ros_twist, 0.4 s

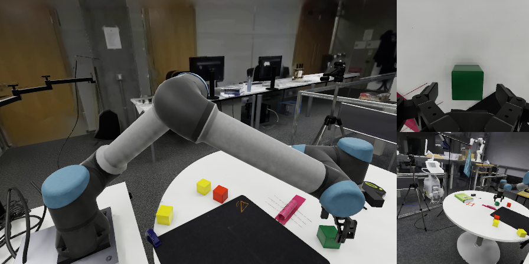R 701 -370 63, 0 0 -100, -56 -83 0, 85. Camera 127 -581 590, 43 83 -37, 88 -47 -3

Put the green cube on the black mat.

twist: {linear: {x: 0.000, y: 0.000, z: -0.039}, angular: {x: 0.00, y: 0.00, z: 0.00}}
gripper: {position: 0.045}
